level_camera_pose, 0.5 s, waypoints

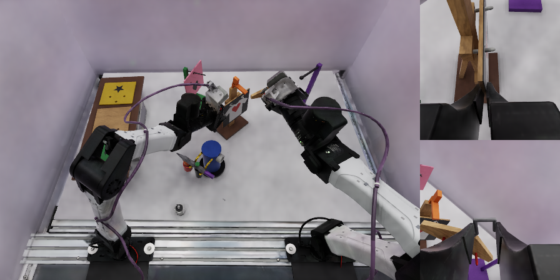R 165 471 492, -39 -14 91, 73 -65 21, 28. L 31 698 556, 72 30 63, 66 0 -75, 5. Camera 827, -2 84 54, 100 3 0
R541618373461486591573435521028 L508674389572530563566500425005

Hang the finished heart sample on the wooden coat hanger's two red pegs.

R541618373461486591573435521000 L509674385573531560564499423000
